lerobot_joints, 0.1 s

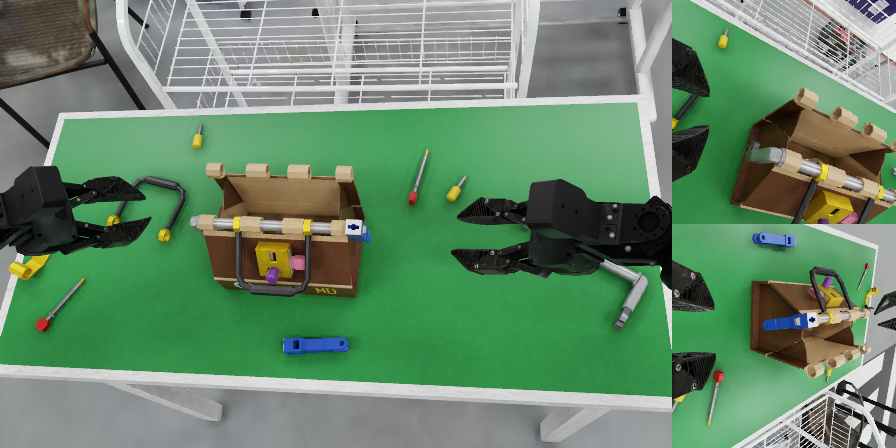R joints -65 -72 92 -94 -43 -9 43, 472 -207 176, 23 78 -59, 97 -13 20, 35. L joints -37 74 -49 -120 32 37 -30, 496 233 180, 46 -46 -76, -88 -36 -32, 29. Camera 157 -198 915, 40 19 -90, 10 -98 -16
{"right_j1.pos": -65.3, "right_j2.pos": -72.3, "right_j3.pos": 91.6, "right_j4.pos": -94.3, "right_j5.pos": -43.1, "right_j6.pos": -8.9, "right_j7.pos": 43.1, "right_grip.pos": 38, "left_j1.pos": -36.7, "left_j2.pos": 74.2, "left_j3.pos": -48.8, "left_j4.pos": -119.8, "left_j5.pos": 32.4, "left_j6.pos": 36.8, "left_j7.pos": -30.4, "left_grip.pos": 31}

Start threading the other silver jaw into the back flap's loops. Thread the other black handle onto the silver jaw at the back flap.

{"right_j1.pos": -63.4, "right_j2.pos": -74.8, "right_j3.pos": 88.9, "right_j4.pos": -94.3, "right_j5.pos": -42.5, "right_j6.pos": -5.3, "right_j7.pos": 43.9, "right_grip.pos": 38, "left_j1.pos": -35.0, "left_j2.pos": 74.1, "left_j3.pos": -47.4, "left_j4.pos": -118.5, "left_j5.pos": 37.7, "left_j6.pos": 39.0, "left_j7.pos": -24.9, "left_grip.pos": 31}
